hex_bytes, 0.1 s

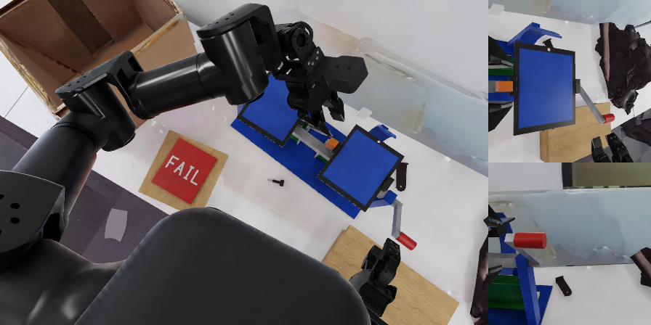R 292 673 -49, 54 41 74, -24 91 -33, 41. L 179 614 205, 56 71 -44, -62 0 -78, 35. Camera 966, 0 98 20, 100 0 0

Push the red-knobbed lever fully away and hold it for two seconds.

8447E38057C28098189C08018067FF800800800AB5
